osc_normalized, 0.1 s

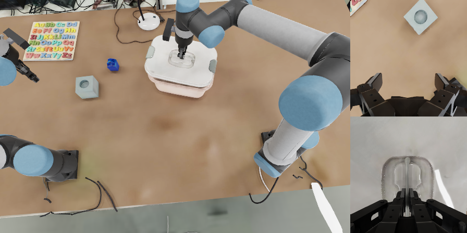R 419 -93 230, 1 4 -100, 95 -31 0, 5. L 333 538 311, -2 2 -100, -67 -74 -1, 85. Camera -154 -15 1024, 33 -2 -94, -9 -100 -1

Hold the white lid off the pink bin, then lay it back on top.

[-0.002, 0.000, -0.002, 0.000, 0.000, 0.000, 1.00, 0.000, 0.000, 0.000, 0.000, 0.000, 0.000, -1.00]
